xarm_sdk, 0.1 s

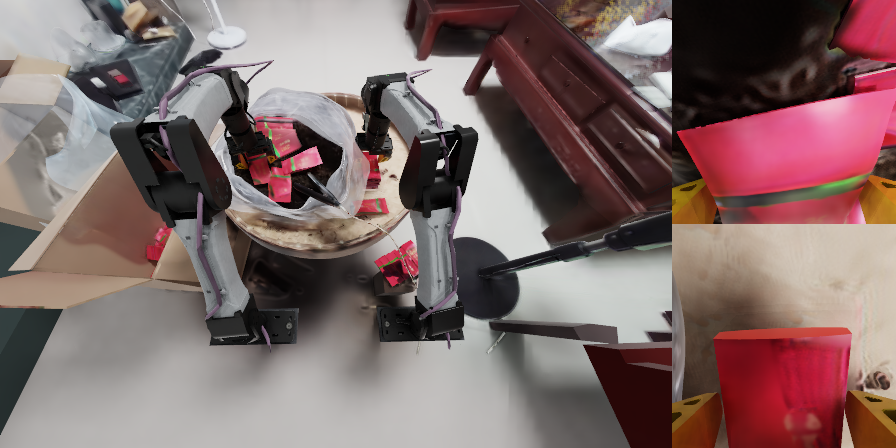R 498 -116 480, 8 -1 -100, 2 -100 1, 61. L 465 246 505, 5 1 -100, 31 -95 0, 69. Camera 33 12 990, 41 -2 -91, -2 -100 1
right.set_servo_cartesian([497.7, -116.2, 479.7, 179.4, -4.9, 1.4])
right.set_gripper_position(549)
left.set_servo_cartesian([465.4, 246.0, 504.7, 179.8, -3.1, 18.2])
left.set_gripper_position(621)

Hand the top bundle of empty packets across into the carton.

right.set_servo_cartesian([497.6, -117.0, 480.7, 179.2, -5.0, 1.4])
right.set_gripper_position(462)
left.set_servo_cartesian([461.6, 246.2, 504.7, 180.1, -1.9, 18.2])
left.set_gripper_position(622)
